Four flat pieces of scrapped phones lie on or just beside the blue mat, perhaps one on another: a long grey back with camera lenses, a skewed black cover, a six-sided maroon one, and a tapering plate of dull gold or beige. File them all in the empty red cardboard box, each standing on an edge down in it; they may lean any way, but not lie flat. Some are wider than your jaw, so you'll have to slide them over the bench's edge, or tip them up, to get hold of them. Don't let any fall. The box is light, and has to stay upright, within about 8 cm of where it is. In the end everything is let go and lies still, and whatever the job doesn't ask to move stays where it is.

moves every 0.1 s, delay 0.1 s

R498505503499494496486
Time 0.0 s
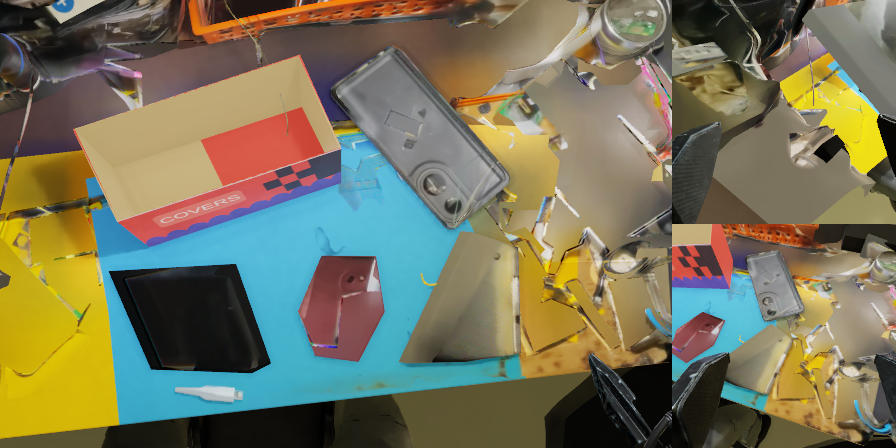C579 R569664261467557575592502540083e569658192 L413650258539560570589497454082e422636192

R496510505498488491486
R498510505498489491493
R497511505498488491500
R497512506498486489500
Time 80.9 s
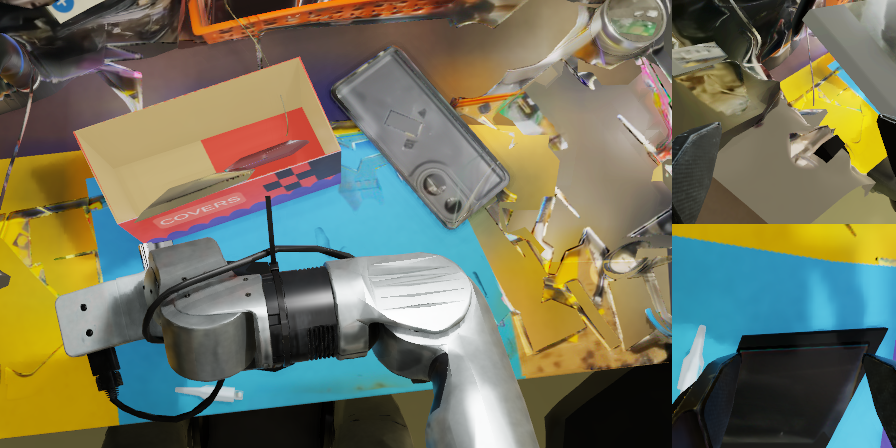C579 R479707264485599495471500596068e526651261 L413650258539560570589497454082e422636192

R493498500501498500500
R493498500501498500500e492492501
R492498501501497500500e491491501
R493500498
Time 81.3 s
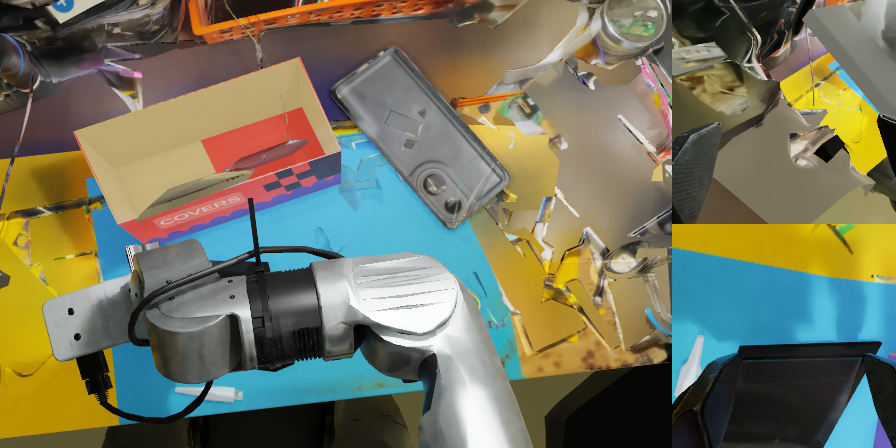C579 R477707264485599495468500595068e523650261 L413650258539560570589497454082e422636192

R493500498500498499500
R493499499
R493499499500498499500
R494499499
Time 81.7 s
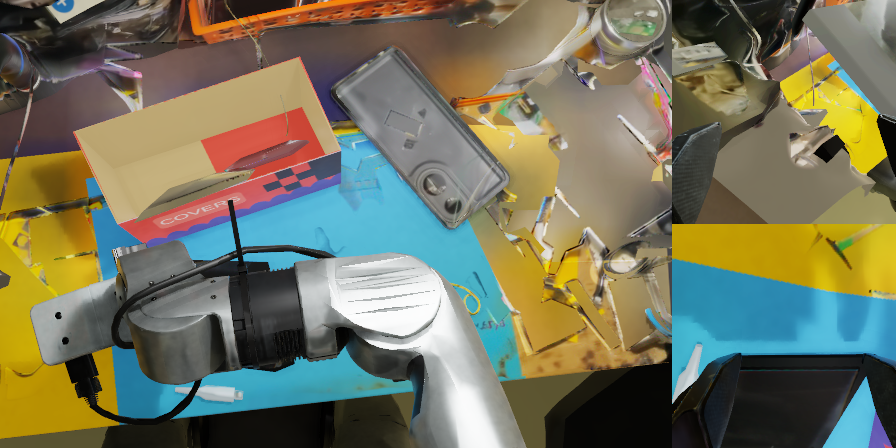C579 R475708264487599496466500594068e521649261 L413650258539560570589497454082e422636192

R496498500
R497498500
R497498500
R497498500
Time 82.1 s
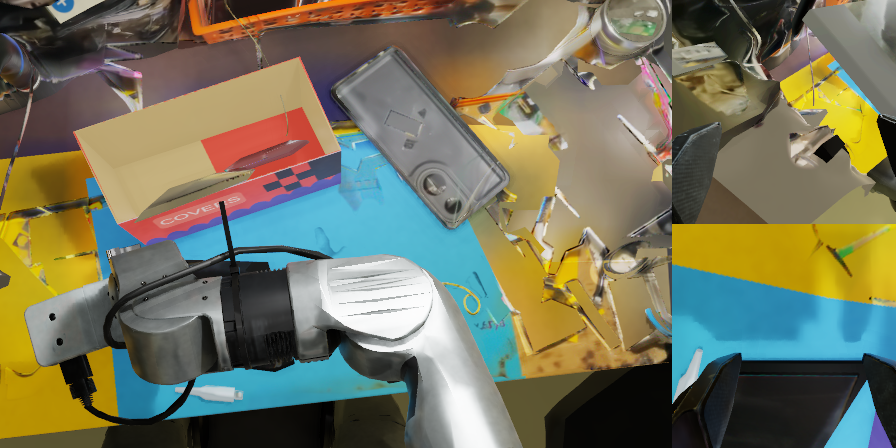C579 R474708263487599495466500594068e520649261 L413650258539560570589497454082e422636192

R498498500
R498498499
hold
hold
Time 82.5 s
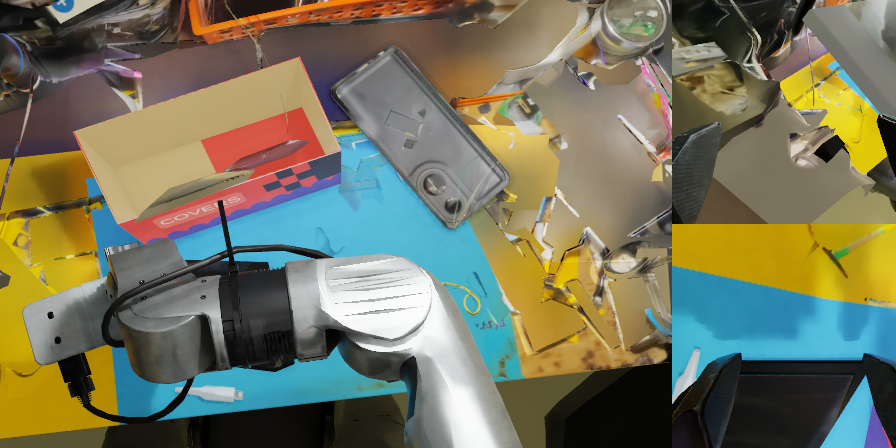C579 R474707264487599496465500594068e519649261 L413650258539560570589497454082e422636192

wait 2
R500506500
R500512499500499500500
R500514499
R502512501
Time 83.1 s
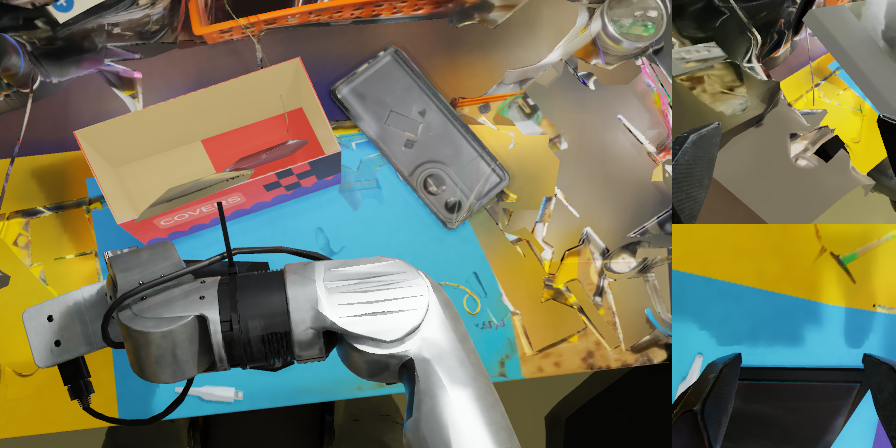C579 R474709263487599494465501594068e519649260 L413650258539560570589497454082e422636192

R502511503
R506508504
R511505506
R516504506501503499500
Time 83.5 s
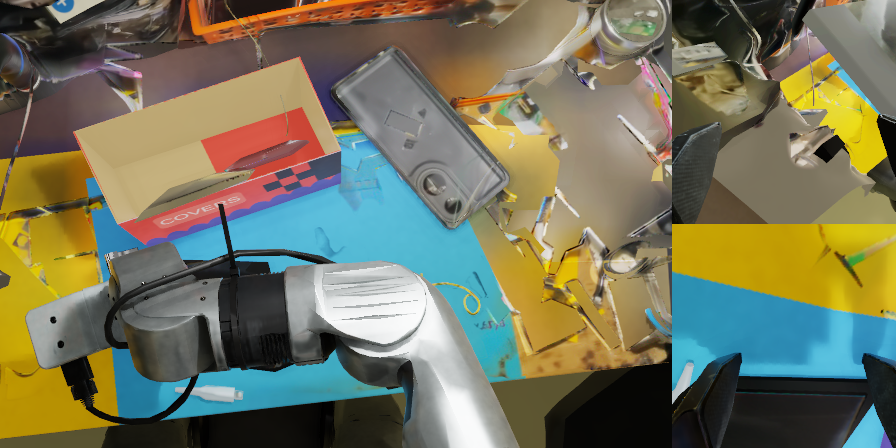C579 R474711263486599494464501593068e520651260 L413650258539560570589497454082e422636192

R519504507500506499500
R517504507500507499500
R518504507500508499500
R521504507500508498500
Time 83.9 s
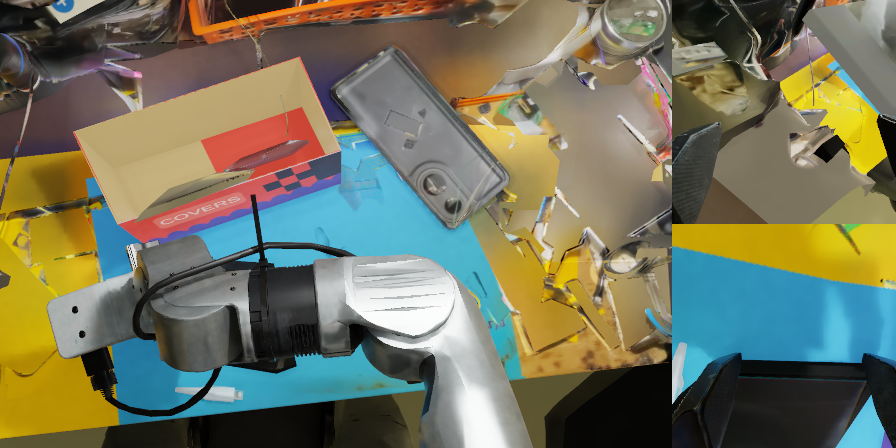C579 R477711265484598494467500594068e524651261 L413650258539560570589497454082e422636192

R520504507500508498500
R519504506500507498500
R520504506500508499500
R520504505500508498500
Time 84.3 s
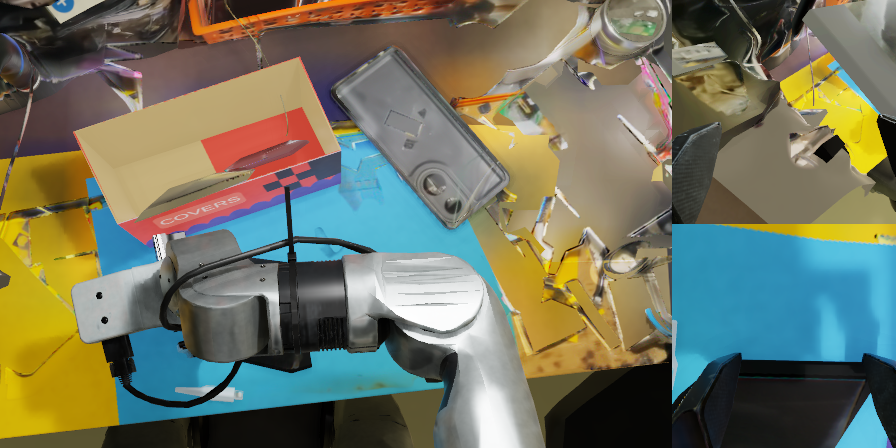C579 R481711267482598496473499596068e529652261 L413650258539560570589497454082e422636192

R522505505500508497500
R524505505499508497500
R524505505499508497500
R525505505499509497500
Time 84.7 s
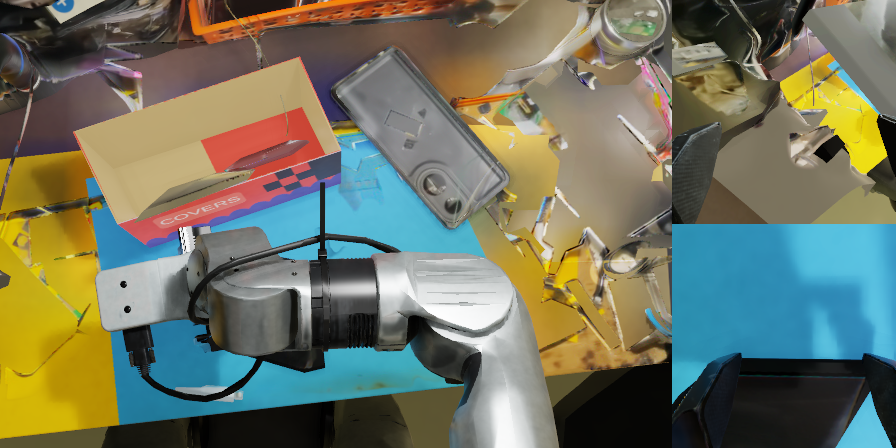C579 R485711268480598497479499598068e534653261 L413650258539560570589497454082e422636192

R526506504499509497500
R525506504499509497500
R525506504499508496500
R526506504499509496500
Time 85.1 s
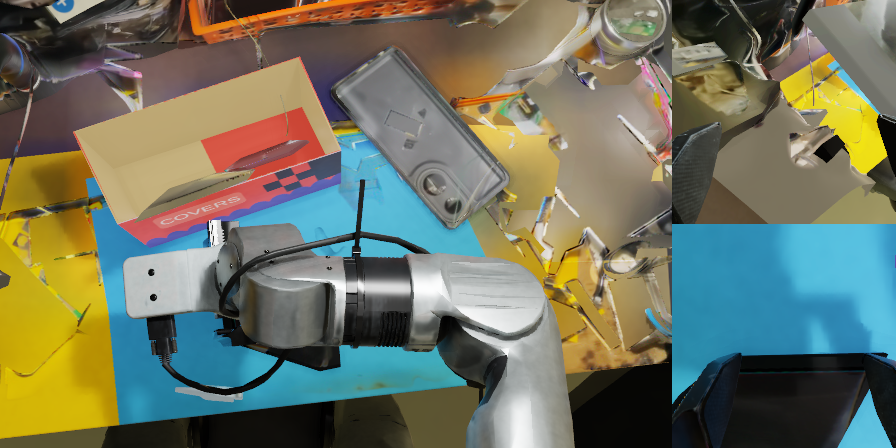C579 R490710270478598498486499599068e539654261 L413650258539560570589497454082e422636192

R526507503499508496500
R525507502500508496500
R525507502500508496500
R525507501499508495500e514498498
